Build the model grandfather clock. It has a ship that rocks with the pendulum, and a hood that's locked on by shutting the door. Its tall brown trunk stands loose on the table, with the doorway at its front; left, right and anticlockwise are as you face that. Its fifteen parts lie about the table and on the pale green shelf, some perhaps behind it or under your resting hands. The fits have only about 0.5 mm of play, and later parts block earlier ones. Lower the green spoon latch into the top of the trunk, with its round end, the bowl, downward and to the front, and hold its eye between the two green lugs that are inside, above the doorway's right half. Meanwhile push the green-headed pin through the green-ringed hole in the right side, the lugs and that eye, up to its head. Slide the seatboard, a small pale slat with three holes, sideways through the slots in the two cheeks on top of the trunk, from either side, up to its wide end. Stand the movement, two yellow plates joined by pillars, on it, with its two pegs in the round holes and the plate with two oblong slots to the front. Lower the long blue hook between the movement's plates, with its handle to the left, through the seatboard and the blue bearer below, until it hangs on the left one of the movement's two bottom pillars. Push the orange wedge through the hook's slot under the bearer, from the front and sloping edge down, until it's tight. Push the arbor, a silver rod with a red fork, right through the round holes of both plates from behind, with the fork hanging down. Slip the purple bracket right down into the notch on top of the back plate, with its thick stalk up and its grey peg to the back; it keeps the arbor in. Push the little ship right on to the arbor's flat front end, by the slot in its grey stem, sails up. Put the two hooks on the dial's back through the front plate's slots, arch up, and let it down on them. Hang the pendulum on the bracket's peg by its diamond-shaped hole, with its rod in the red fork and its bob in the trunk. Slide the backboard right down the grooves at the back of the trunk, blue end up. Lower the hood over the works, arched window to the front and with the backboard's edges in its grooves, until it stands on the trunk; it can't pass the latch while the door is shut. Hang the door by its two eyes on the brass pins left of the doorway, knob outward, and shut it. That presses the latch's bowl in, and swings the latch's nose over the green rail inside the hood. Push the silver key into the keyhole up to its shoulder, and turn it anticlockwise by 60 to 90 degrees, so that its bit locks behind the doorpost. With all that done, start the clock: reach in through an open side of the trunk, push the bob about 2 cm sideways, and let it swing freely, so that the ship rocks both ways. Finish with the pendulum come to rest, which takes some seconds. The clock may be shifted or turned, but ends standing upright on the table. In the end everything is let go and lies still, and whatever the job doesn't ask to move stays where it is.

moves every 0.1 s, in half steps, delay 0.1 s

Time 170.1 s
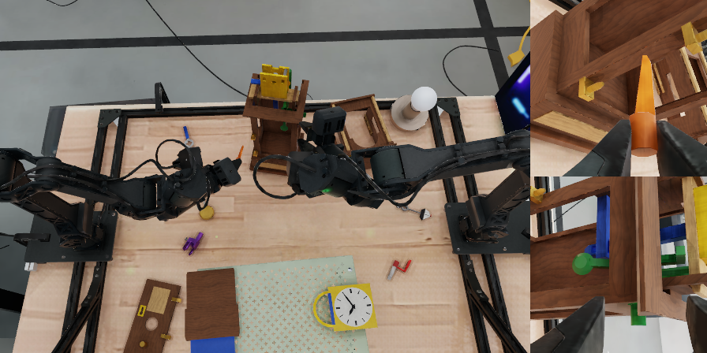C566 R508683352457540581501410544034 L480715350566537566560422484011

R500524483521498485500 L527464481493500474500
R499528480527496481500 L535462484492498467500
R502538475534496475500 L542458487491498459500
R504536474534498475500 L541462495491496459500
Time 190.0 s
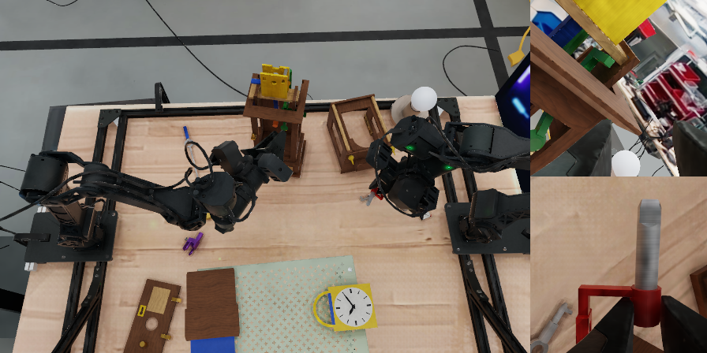C566 R545712337445584500424451543012 L503681351551499586562431462026

R475464524505498515500 L506486507508492512500
R466456530505498519500 L507484514509490515500
R457444541507500525500 L508478516511488520500
R473466524507500516500 L505488509507492514500
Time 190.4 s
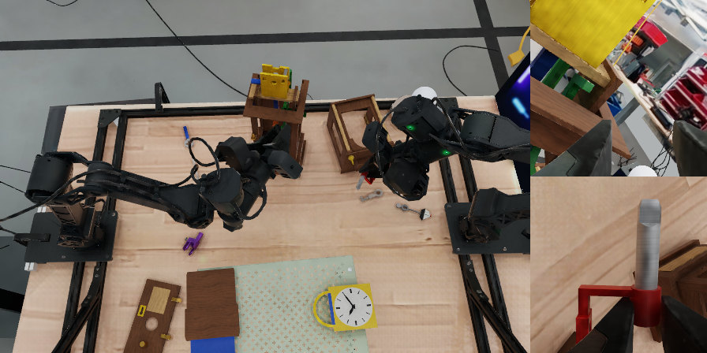C566 R539704343435576503431440540012 L505678353546498589571441462026

R475464524507500516500 L504490510508490512500
R468456530508498518500 L505488515510488517500
R460442540508500523500 L505484519511486520500
R474462522505498515500 L504488512506492511500
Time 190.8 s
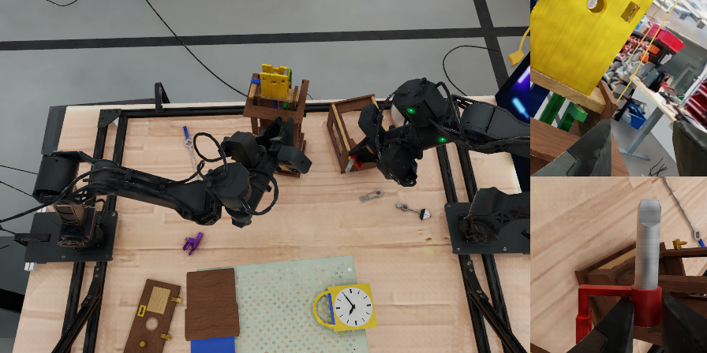C566 R533696349427568506439430537012 L506676357539497592580452464026

R476464523507498516500 L503492510506490511500
R470454531508498518500 L503492510507486516500
R463442539511498522500 L504490512510484519500
R475462524507500514500 L503492508506490511500
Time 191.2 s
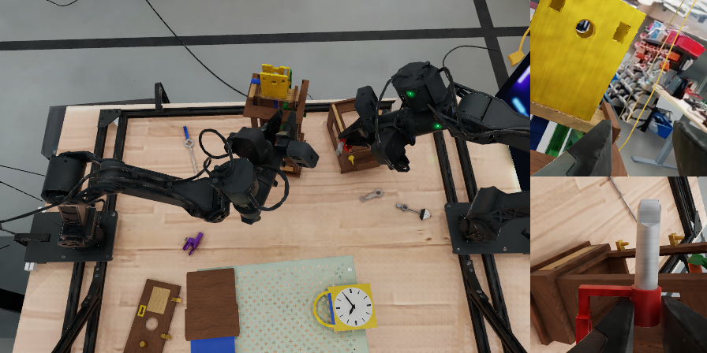C566 R527688355419558509447422533012 L506675359532496595587461469026

R478462523507498514500 L502496505504490510500
R474452533510498517500 L502498501503486514500
R468440541513498522500 L499498502506482517500
R479462524507498514500 L500500500504488512500
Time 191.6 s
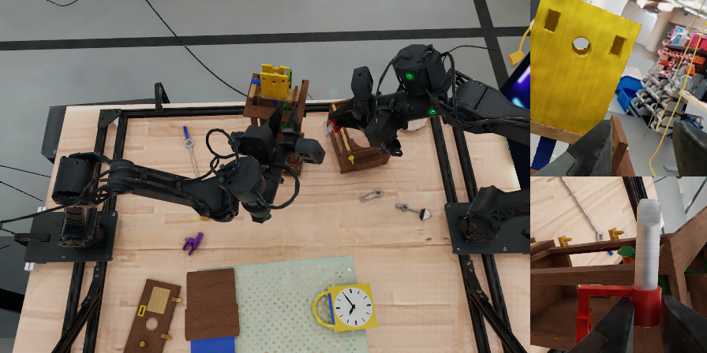C566 R522680362413548512456414527012 L506675360523495597593471476026

R481462525509498515500 L500500500501496503500
R478452534512498518500
R472440543515498521500
R481460527510498513500
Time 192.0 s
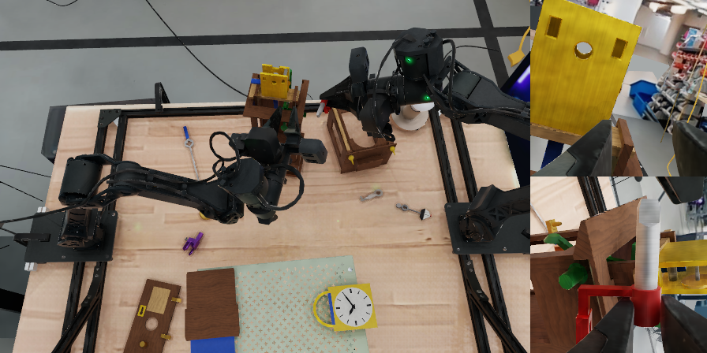C566 R517671368408537514466408521012 L506675360522495597593472478026

R482464529510498513500
R475456540513496516500
R472446549515496521500
R484464530509496515500
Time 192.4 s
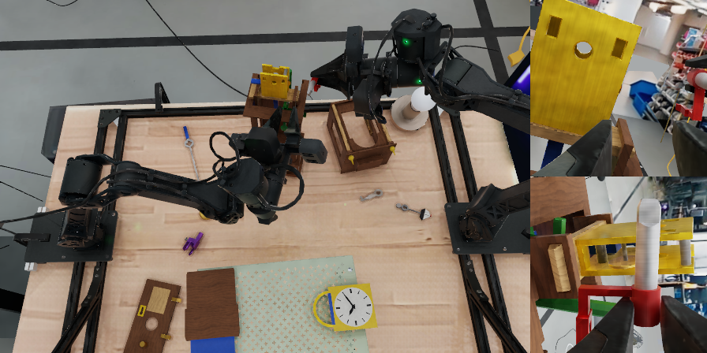C566 R512664376404526515476404513012 L506675360522495597594472478026

R478474532510496513500
R469472544513494516500
R462466556516492519500
R476478533508494512500
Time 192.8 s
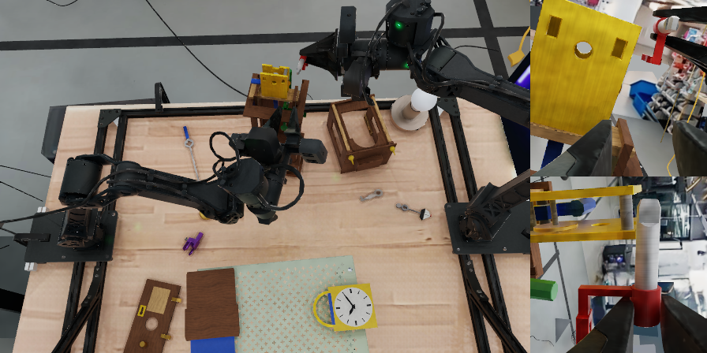C566 R507659385402514513486401505012 L506675360522495597594473478026

R475498529507494509500
R470510531506492511500
R469512535508492512500
R474508528507492509500
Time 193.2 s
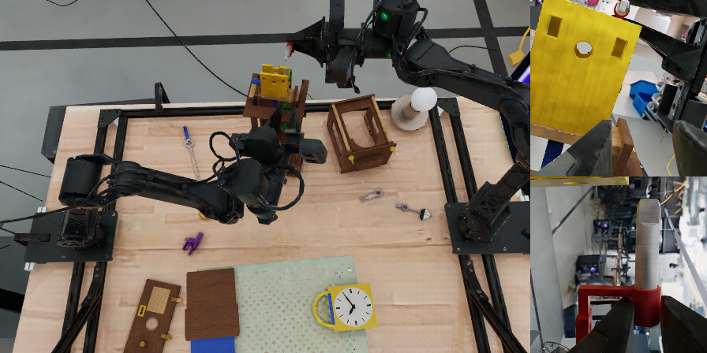C566 R501660391401507509493400500012 L506675360522495597594473478026

R483502515504496506500
R493508501
R497514492
R497518492
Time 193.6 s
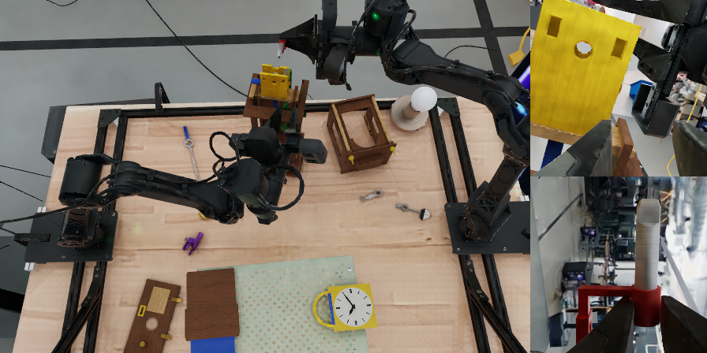C566 R499663392400504507496400498012 L506675360522495597594473478026

R497514492
R499508493
R499508493
R500508496
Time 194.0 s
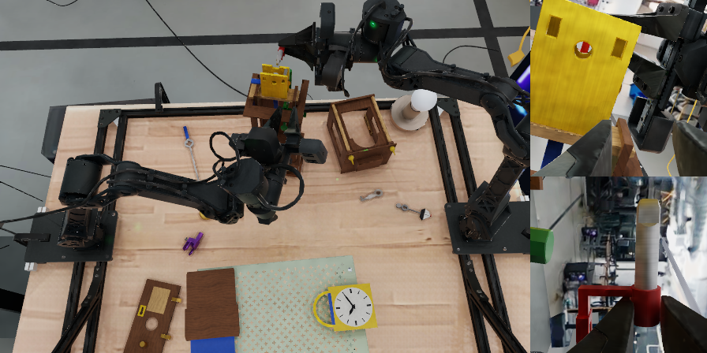C566 R499665391400504507496400499012 L506675360522495597594473478026

R498508495
R500508496
R500504496
hold
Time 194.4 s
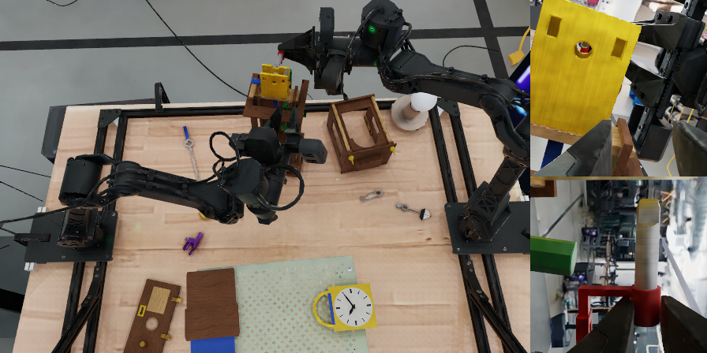C566 R498667391400504507496400499011 L506675360522495597594473478026

hold
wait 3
R499500502501498503500
R497498501501496503500
R499500497
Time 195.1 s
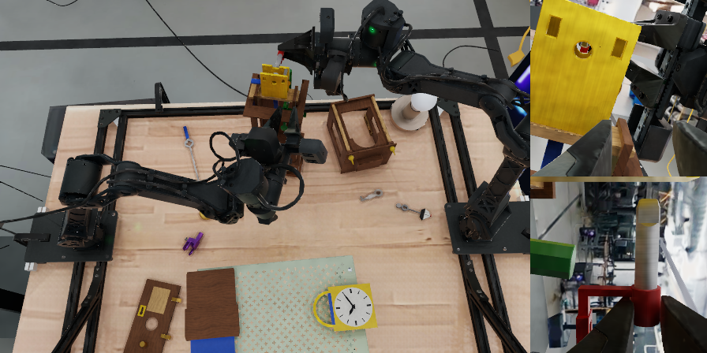C566 R498666390400503506497400498011 L506675360522495597594473478026

R499500493
R497500486
R497500481
R495502476
